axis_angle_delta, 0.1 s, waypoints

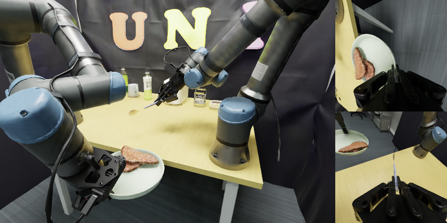R 93 -78 151, -44 57 -70, 55 78 29, 10. L -351 -133 51, 39 -1 -92, -92 3 -39, 8. Camera -614 -402 427, 86 33 -38, 36 -93 1

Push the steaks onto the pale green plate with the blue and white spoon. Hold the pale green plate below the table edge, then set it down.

right position: -0.5 -0.6 -0.1; rotation: -0.16 0.42 -0.89 6.3; gripper: 0.0
left position: 0.0 0.0 0.1; rotation: -0.21 -0.40 -0.89 0.2; gripper: 0.0
